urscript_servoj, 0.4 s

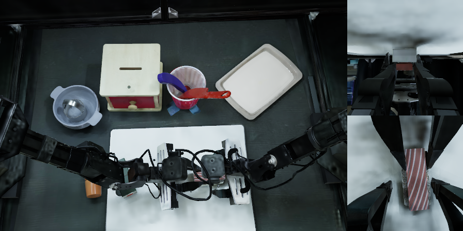R joints 14 5 50 -97 8 107, -69 -105 22, -2 56 -83, 100 3 0, 53. L joints -12 28 29 -26 -34 16, -66 -71 41, 3 -90 -44, 100 3 0, 23. Camera -215 -2 866, 35 -1 -94, -4 -100 0
servoj([0.2379, 0.0948, 0.8749, -1.6853, 0.1470, 1.8759]) # right
rq_move(35) # right
servoj([-0.2143, 0.4865, 0.5084, -0.4550, -0.5897, 0.2729]) # left
rq_move(159) # left

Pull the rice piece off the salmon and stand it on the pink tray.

servoj([0.2263, 0.0859, 0.8696, -1.5976, 0.1443, 1.7783]) # right
rq_move(55) # right
servoj([-0.2159, 0.4865, 0.5084, -0.4550, -0.5898, 0.2729]) # left
rq_move(200) # left
